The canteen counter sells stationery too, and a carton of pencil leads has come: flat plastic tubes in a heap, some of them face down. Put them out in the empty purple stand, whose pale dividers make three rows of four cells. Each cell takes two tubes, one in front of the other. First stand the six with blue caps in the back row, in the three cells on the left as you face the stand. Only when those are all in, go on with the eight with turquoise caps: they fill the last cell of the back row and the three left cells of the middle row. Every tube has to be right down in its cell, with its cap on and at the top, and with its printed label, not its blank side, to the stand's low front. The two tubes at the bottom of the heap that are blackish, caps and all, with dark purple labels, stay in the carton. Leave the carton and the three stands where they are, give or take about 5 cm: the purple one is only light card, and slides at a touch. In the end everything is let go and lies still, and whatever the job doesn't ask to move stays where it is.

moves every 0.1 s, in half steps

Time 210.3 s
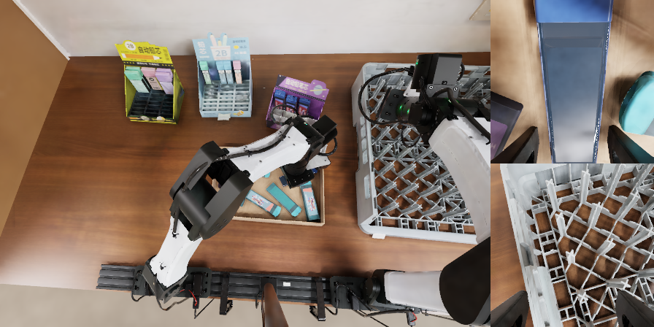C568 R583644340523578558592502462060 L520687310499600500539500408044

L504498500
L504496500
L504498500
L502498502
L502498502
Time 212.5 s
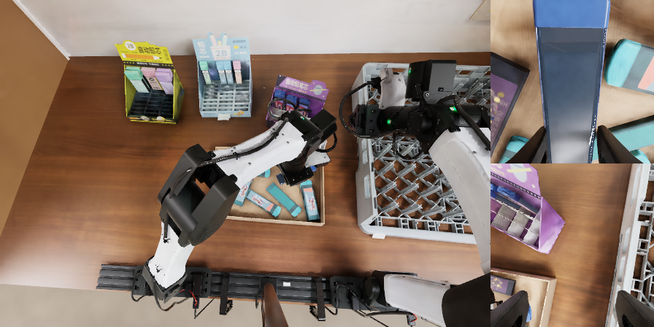C568 R557643330476582552597520512060 L517677309503600500539499408030

R391480474500438526500 L466444485494500454490
R392474478502438526500 L464454477489502451490
R394470482504440526500 L465458471489504449490
R394470484502440526500 L463458467489506445490
R394478484500440526500 L463456467489506445490
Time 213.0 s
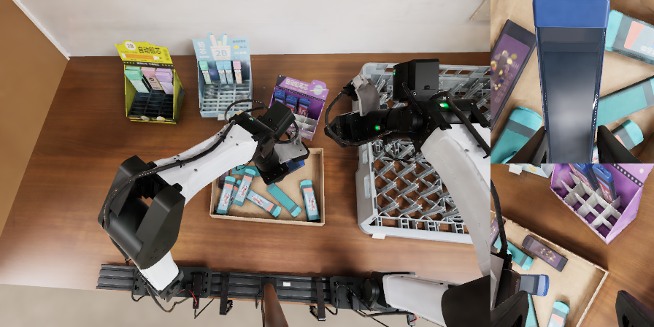C568 R540640324451578539585532543060 L508671307532595497540484410030

R394484484498440526500 L463458465489506443490
R396484481499440528500 L466458463491508441490
R398480479499440528500 L466458461491508441490
R398478479501440528500 L468456461493510440490
R398476479501440528500 L468454463494510438490
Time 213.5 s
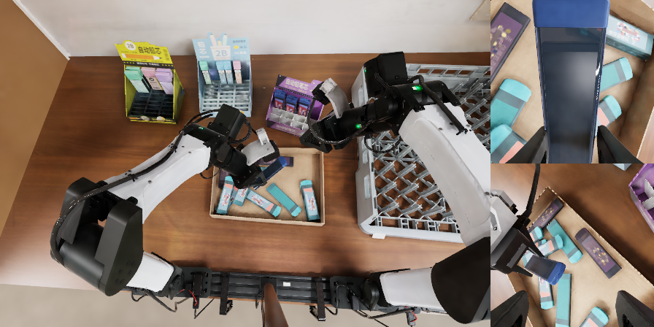C568 R523638319432572516561544566060 L498667303559580492534466413030

R398478479501442530500 L469452465494508436490
R400480479501442530500 L469452465496508436490
R401480477499444530500 L471450465498508436490
R401478477501444530500 L471448465500508434490
R406478478501446532500 L471446465502508436490
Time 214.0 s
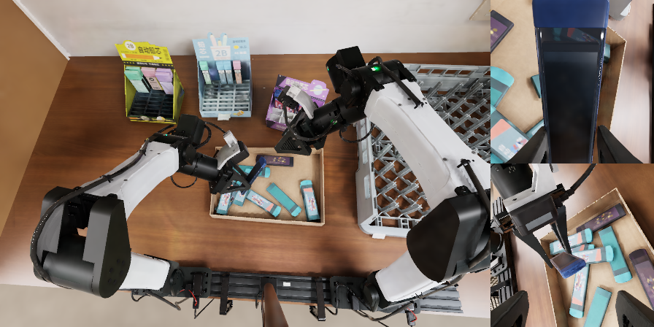C568 R507636314423563488531552580060 L489662299582557488522450416030

R427482489503460528500 L484454473507508447490
R435488490502464526500 L488464479510506453490
R441490487498466524500 L486472479506504457490
R441494487498466522500 L482476484504502459490
R449498493500474520500 L487478491509500465490
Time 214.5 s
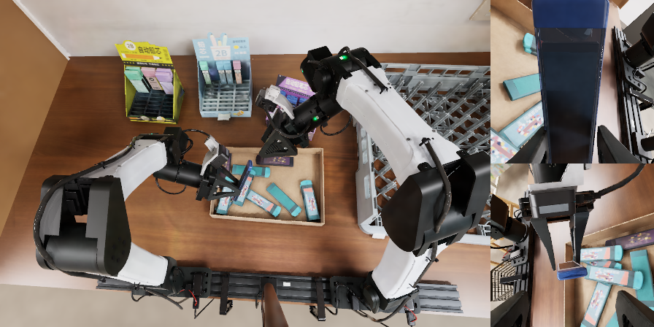C568 R498634310422556471508554584060 L485658294591537483508442419030

R457502494500482518500 L496478500516500474490
R465502493497488516500 L501478506518498480490
R467506491495492512500 L501480506513496485490
R469512491493492511500 L501482506507496487490
R469516487491494509500 L501484506505496489490
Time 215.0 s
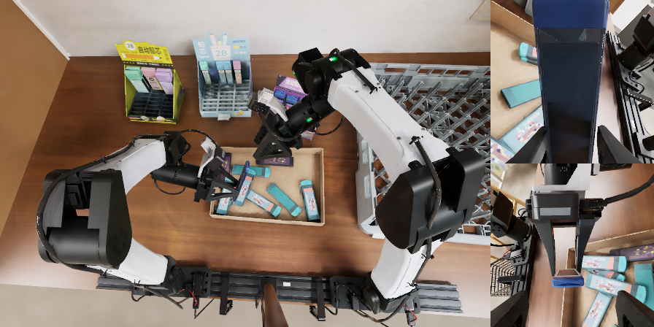C568 R494634310422554469501551586060 L484657294593532484504446416030

R470520485489494509500 L501486506503496490490
R474518484487496507500 L500488504503496492490
R479512486487496507500 L500492502501496494490
R481508488489498507500 L500496500
R483506490489498507500
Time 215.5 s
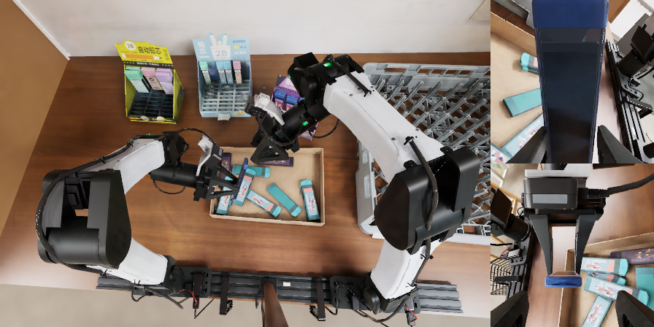C568 R493637309422554468500550586060 L484655295595528486503447415030

R483504490487498507500
R483500490489498507500 L500502496
R483500490489498507500 L500502496
R487502491488498505500
R491506495490498503500
